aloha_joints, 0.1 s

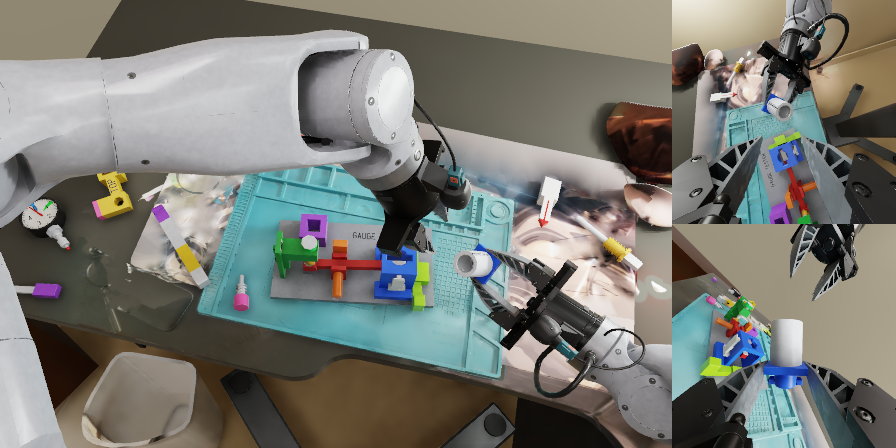R joints -4 -37 -62 -95 7 -39 -54, 405 -114 129, 57 82 -2, 58 -38 72, 40. L joints -17 -57 23 -98 -54 28 -45, 399 -31 212, 1 -46 -89, -96 25 -14, 45. Camera 83 40 790, 47 7 -88, 16 -99 0
[-0.303, -1.000, 0.395, -1.713, -0.945, 0.489, -0.788, 0.54, -0.070, -0.652, -1.080, -1.664, 0.116, -0.684, -0.944, 0.49]

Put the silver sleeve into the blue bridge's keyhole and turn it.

[-0.303, -1.000, 0.395, -1.713, -0.945, 0.489, -0.788, 0.55, -0.115, -0.653, -1.046, -1.783, 0.233, -0.608, -1.009, 0.00]
